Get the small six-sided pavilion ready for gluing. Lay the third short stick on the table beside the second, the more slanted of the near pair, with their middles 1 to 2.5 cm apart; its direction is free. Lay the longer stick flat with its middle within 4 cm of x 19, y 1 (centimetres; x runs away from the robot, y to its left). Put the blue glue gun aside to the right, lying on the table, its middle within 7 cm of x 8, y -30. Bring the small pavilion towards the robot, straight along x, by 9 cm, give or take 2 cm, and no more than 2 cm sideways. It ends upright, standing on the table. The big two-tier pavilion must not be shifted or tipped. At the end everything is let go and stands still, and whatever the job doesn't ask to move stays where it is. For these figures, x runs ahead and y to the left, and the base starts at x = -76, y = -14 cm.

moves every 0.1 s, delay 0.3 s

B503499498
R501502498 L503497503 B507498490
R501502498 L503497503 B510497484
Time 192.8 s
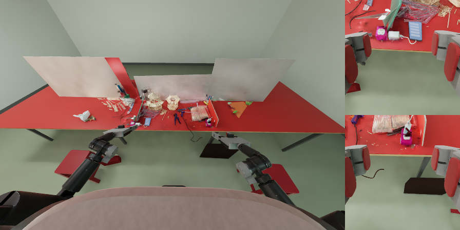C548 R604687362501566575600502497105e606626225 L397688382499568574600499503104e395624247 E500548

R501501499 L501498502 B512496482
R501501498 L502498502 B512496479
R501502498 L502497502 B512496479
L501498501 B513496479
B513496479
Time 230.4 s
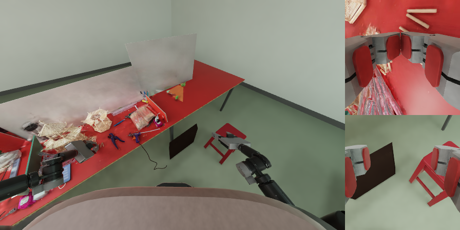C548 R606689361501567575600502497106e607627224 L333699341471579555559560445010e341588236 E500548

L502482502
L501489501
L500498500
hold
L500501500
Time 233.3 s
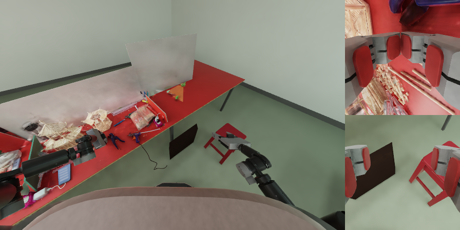C548 R606689361501567575600502497106e607627224 L343701360462580547545560434010e356600260 E500548

L504501503
L504501504
L503500502
Le503505498
Le503504498
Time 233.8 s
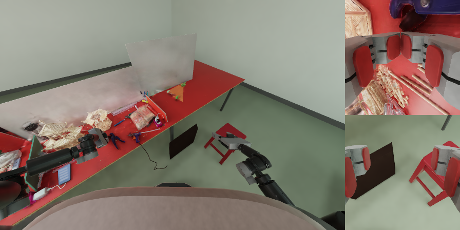C548 R606689361501567575600502497106e607627224 L346701361462580547545560434010e357601262 E500548

hold
hold
hold
L500500501
L502500502
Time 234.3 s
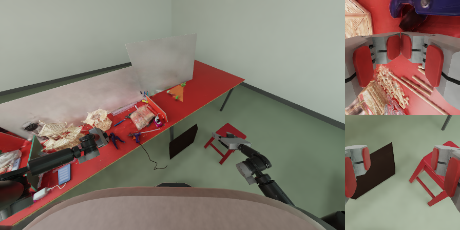C548 R606689361501567575600502497106e607627224 L346701361462580547545560434010e358602262 E500548

L503501501
L502500501
L499497499
L496495498
L495488497
L494482496
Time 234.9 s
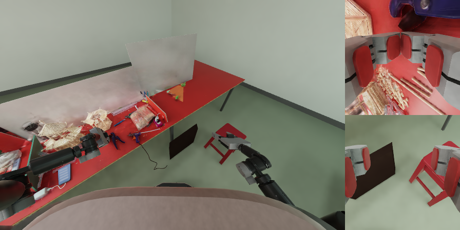C548 R606689361501567575600502497106e607627224 L347701362462580547545560434010e358601262 E500548

L494477496505495496505
L493474496510490492505
L492481494515485487510
L492488493518481483512
L491495492519479482522
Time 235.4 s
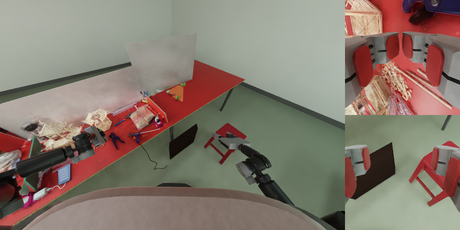C548 R606689361501567575600502497106e607627224 L345691360464579550554561442011e354600256 E500548

L493497494519479482518
L494501492519480482525
L494500494520480481518e531532456
L493501492519479481526
L492500492519478481519
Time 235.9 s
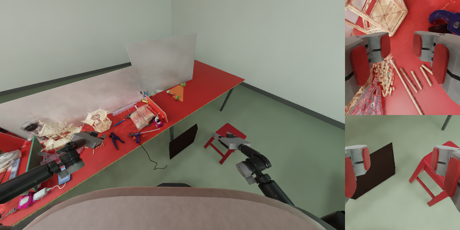C548 R606689361501567575600502497106e607627224 L341686358468568566588547495058e357608235 E500548

L494501493519479482525
L494501494518480482518
L495501495514485486515
L496501496510489491508
L498501497505494495500
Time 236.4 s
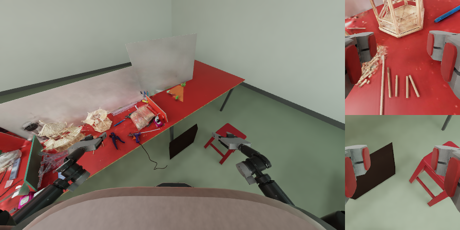C548 R609688361501567575600502497106e610626224 L341684356463556574592512537099e378619220 E500548

hold
hold
hold
hold
L501501510501498501500
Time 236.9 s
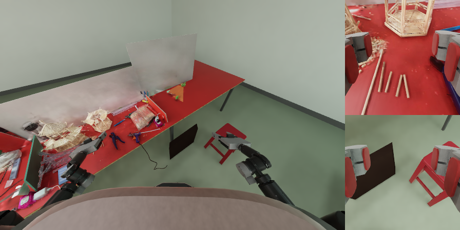C548 R609688361501567575600502497106e610626224 L340684355460553575588500547106e393623222 E500548

L502502520502496502500
L504503534504494502500
L505504544505492503500
L503503544504493503500
L500502539503495503500
L492499531502497502500
L489498527
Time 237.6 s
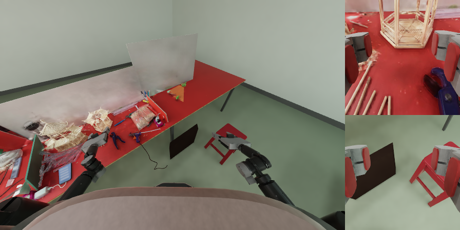C548 R609688361501567575600502497106e610626224 L342687374449546573582500557106e400624239 E500548

L485498523
L485499522
L484498522
L484498522
L487498517500501501493
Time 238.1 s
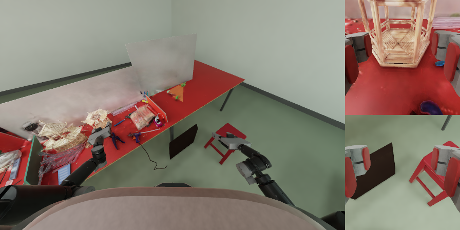C548 R606689361501567575600502497106e607627224 L333688385447545572581500559106e392621254 E500548

L491498512500501501493
L493499510500500500493
L493499510500500500491
L496499506500500500484
L499499503500500501478
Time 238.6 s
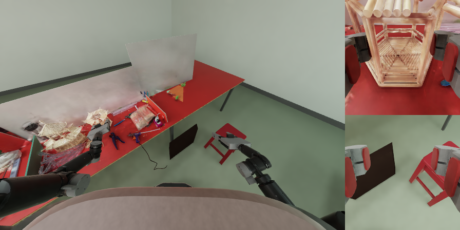C548 R606689361501567575600502497106e607627224 L327688394447544573581500559085e385614265 E500548

L500500501500500500484
L500500501500500500476
L500500500500500500481
L500500500500500500480
hold
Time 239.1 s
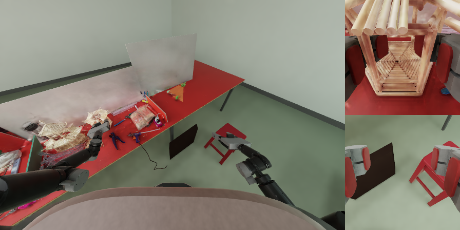C548 R606689361501567575600502497106e607627224 L326687395447544573581500559043e384612268 E500548

hold
hold
hold
L500500500500500500505
hold
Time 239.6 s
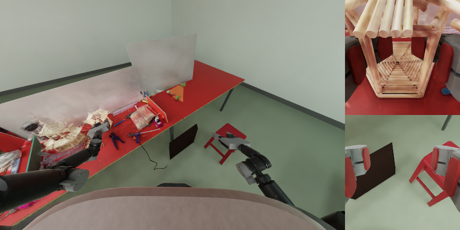C548 R606689361501567575600502497106e607627224 L327687395447544573581500559018e384612268 E500548

L500501500500500500506
hold
hold
hold
hold
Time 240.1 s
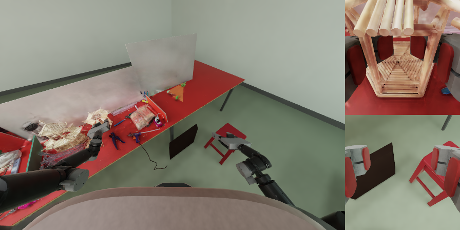C548 R606689361501567575600502497106e607627224 L327688395447544573581500559023e384612268 E500548

hold
hold
L500500500500500500506
hold
hold
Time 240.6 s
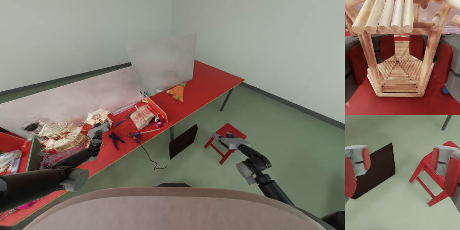C548 R606689361501567575600502497106e607627224 L327688395447544573581500559019e384612268 E500548

hold
hold
hold
hold
hold
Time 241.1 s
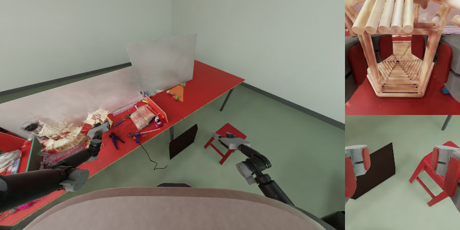C548 R606689361501567575600502497106e607627224 L327688395447544573581500559021e384612268 E500548

hold
L500500500500500500506
hold
hold
hold
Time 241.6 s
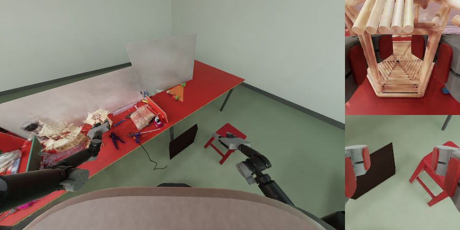C548 R606689361501567575600502497106e607627224 L327688395447544573581500559020e384612268 E500548

hold
hold
hold
L500500500500500500506
hold
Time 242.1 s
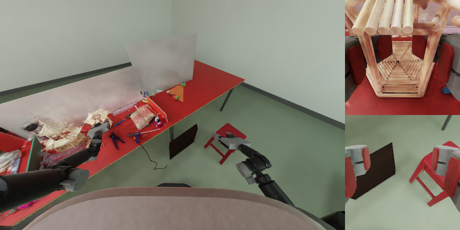C548 R606689361501567575600502497106e607627224 L327688395447544573581500559017e384612268 E500548

L500500500500500500506
hold
hold
hold
hold
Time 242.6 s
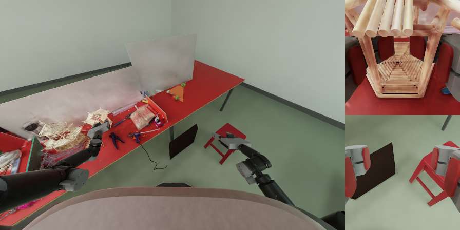C548 R606689361501567575600502497106e607627224 L327687395447544573581500559021e384612268 E500548

hold
hold
L500500500500500500506
hold
L500500500500500500505
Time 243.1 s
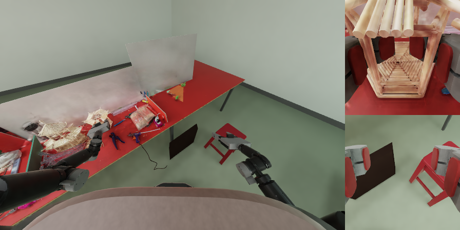C548 R606689361501567575600502497106e607627224 L327687395447544573581500559021e384612268 E500548

hold
hold
hold
hold
L500500500500500500506
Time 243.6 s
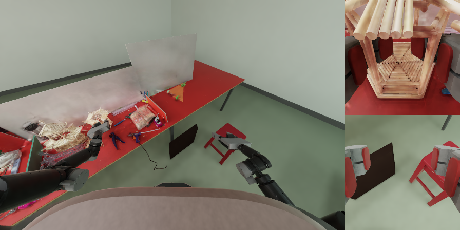C548 R606689361501567575600502497106e607627224 L326687395447544573581500559019e384612268 E500548

hold
hold
hold
hold
hold
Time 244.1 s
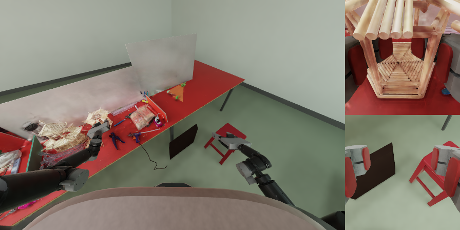C548 R606689361501567575600502497106e607627224 L326687395447544573581501559021e384612268 E500548

hold
hold
hold
L500501500500500500506
hold
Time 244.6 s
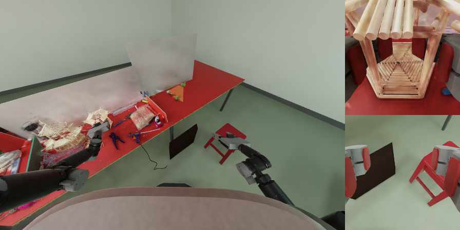C548 R606689361501567575600502497106e607627224 L326687395447544573581501559018e384612268 E500548

hold
hold
hold
hold
hold
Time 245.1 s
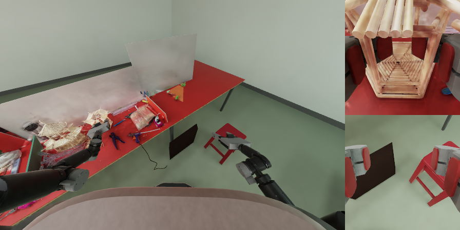C548 R606689361501567575600502497106e607627224 L326687395447544573581500559021e384612268 E500548

L500500500500500500507
hold
hold
hold
hold
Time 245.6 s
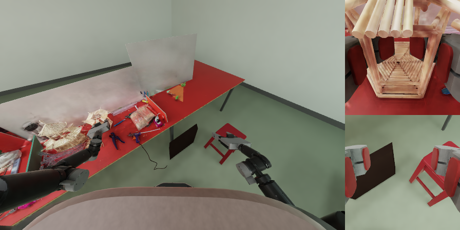C548 R606689361501567575600502497106e607627224 L326687395447544573581500559023e384612268 E500548

hold
hold
L500500500500500500505
hold
L499500500500500500507
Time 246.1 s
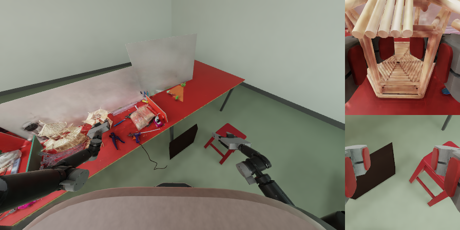C548 R606689361501567575600502497106e607627224 L326687395447544573581500559022e384612268 E500548

hold
hold
hold
hold
hold
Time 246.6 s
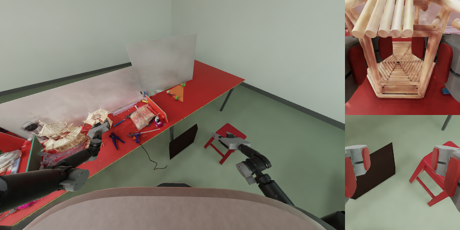C548 R606689361501567575600502497106e607627224 L326687395447544573581500559020e384612268 E500548

hold
L501500500500500500506
hold
hold
hold
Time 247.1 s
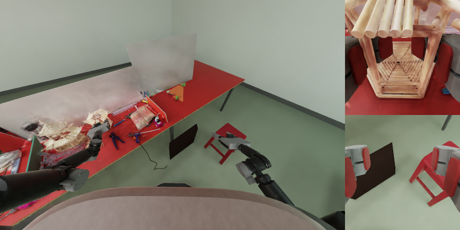C548 R606689361501567575600502497106e607627224 L326687395447544573581500559019e384612268 E500548

hold
hold
hold
L500501500500500500506
hold
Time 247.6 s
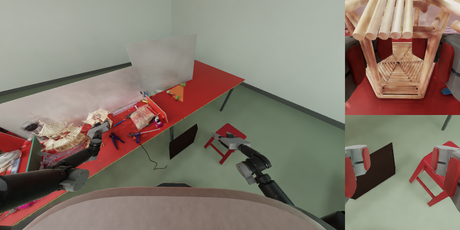C548 R606689361501567575600502497106e607627224 L326687395447544573581501559016e384612268 E500548

L499500500500500500506
hold
hold
hold
hold
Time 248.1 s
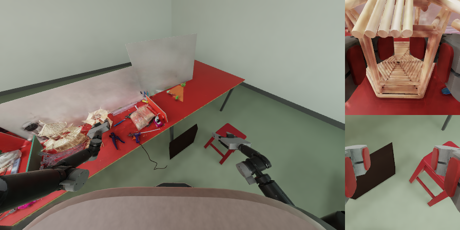C548 R606689361501567575600502497106e607627224 L326687395447544573581500559021e384612268 E500548

hold
hold
L500500500500500500506
hold
L500500500500500500505
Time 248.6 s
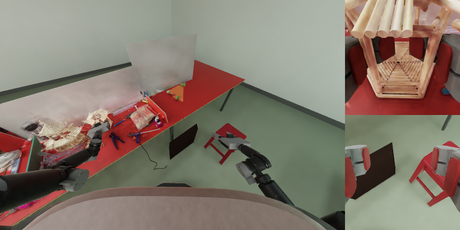C548 R606689361501567575600502497106e607627224 L326687395447544573581500559018e384612268 E500548

hold
L500500497500503500500
L499500494500505500500
L498501487500508500500
L500501483500511500500
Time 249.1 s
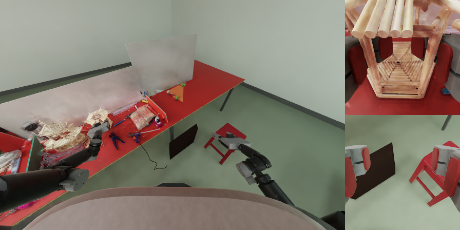C548 R606689361501567575600502497106e607627224 L327687395450544574583500556020e381613263 E500548

L503502479499512501500
L507502479499511501500
L510502480499510501500
L513502481499509501500
L513502483499508501505
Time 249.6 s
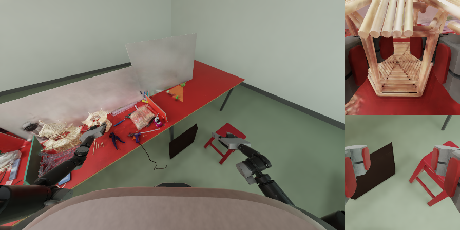C548 R606689361501567575600502497106e607627224 L328686387463543582591500541021e371615250 E500548

L513502485500507500500
L510501489500505501500
L508502491499504501500
L504501496
L502500499500501500505
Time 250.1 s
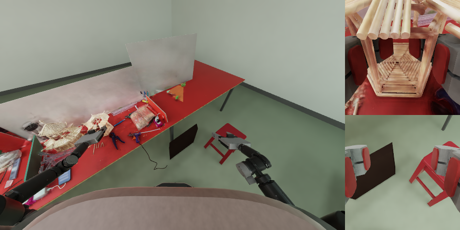C548 R609688361501567575600502497106e610626224 L338685380474543586596500528019e363610240 E500548

hold
hold
hold
hold
L500500500500500500505
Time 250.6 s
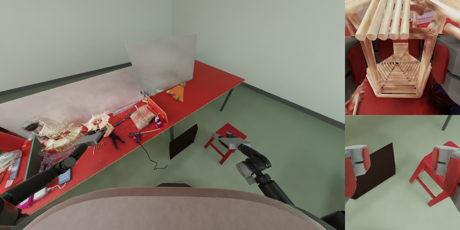C548 R609688361501567575600502497106e610626224 L339685379476543587596500527021e361608239 E500548

hold
hold
hold
hold
L500501500500500500505
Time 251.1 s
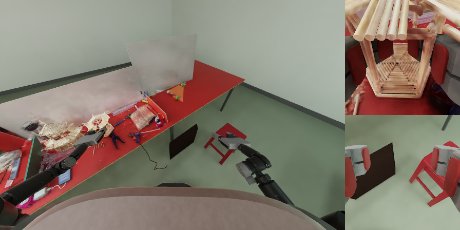C548 R609688361501567575600502497106e610626224 L339685379476543587596500527021e361608239 E500548

hold
hold
hold
hold
hold
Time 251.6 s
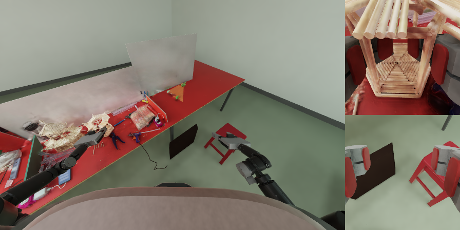C548 R609688361501567575600502497106e610626224 L339685379476543587596500527020e361608239 E500548

hold
hold
hold
hold
hold
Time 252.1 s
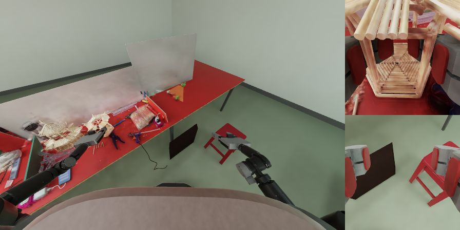C548 R609688361501567575600502497106e610626224 L339685379476543587596500527020e361608239 E500548

hold
hold
L500499500500500500505
hold
hold
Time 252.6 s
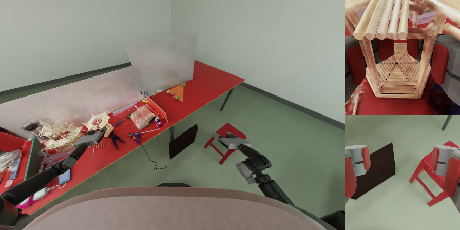C548 R609688361501567575600502497106e610626224 L339685379476543587596500527023e361608239 E500548

hold
hold
L500500501500500500506
hold
hold
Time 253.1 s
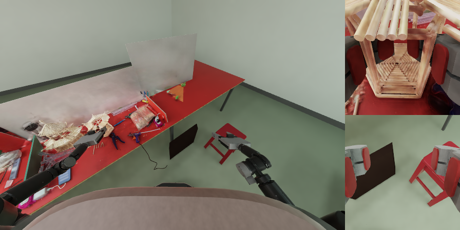C548 R609688361501567575600502497106e610626224 L339685379476543587596500527022e361608239 E500548

hold
hold
L500499500500500500505
hold
hold
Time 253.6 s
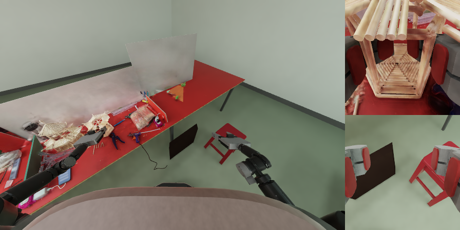C548 R609688361501567575600502497106e610626224 L338684380476543587596500527019e361608239 E500548

hold
L501501498
L503499496500500501506
L503501494
L503501494e499500495
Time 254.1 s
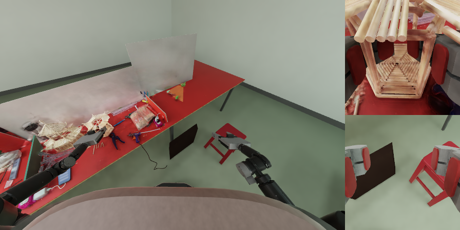C548 R606689361501567575600502497106e607627224 L335686379475544587596500527022e358610238 E500548

L502500497e497498498
L502502498
hold
hold
L500500500500500500505
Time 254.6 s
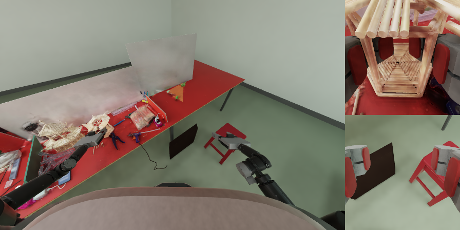C548 R606689361501567575600502497106e607627224 L337686377475544587596501527022e359610236 E500548

hold
hold
hold
hold
hold
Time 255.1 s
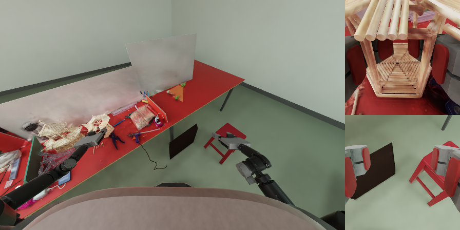C548 R606689361501567575600502497106e607627224 L337686377475544587596501527022e359610236 E500548

hold
hold
hold
hold
L500501500500500500505
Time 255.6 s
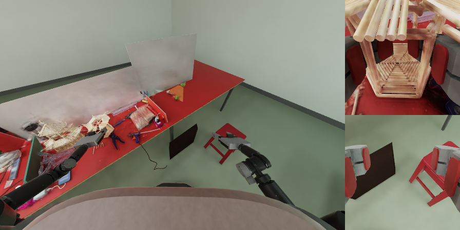C548 R606689361501567575600502497106e607627224 L337686377475543587596501527022e359610236 E500548

hold
hold
hold
hold
L500499500500500500506
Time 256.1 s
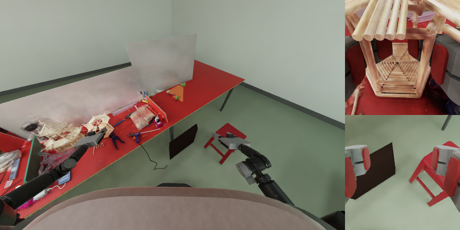C548 R606689361501567575600502497106e607627224 L337686377475543587596501527021e358610236 E500548

hold
hold
hold
hold
L500500500500500500506
